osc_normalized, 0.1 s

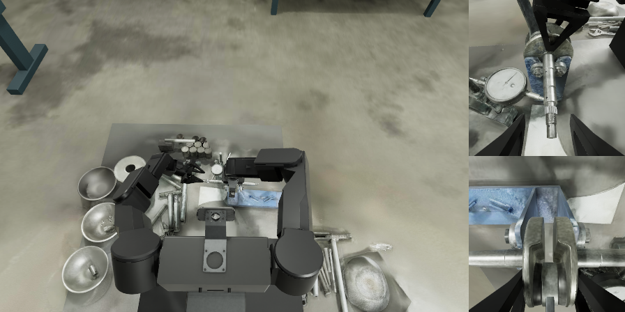R 474 -39 223, 18 -1 -98, 5 100 0, 42. L 490 112 230, -5 -88 -48, -100 6 -1, 45. Camera -165 -41 1421, 55 0 -84, 1 -100 1

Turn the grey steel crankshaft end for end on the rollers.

[0.004, -0.002, 0.006, 0.000, 0.000, 0.000, 1.00, 0.001, -0.014, -0.005, 0.000, 0.000, 0.000, 0.09]
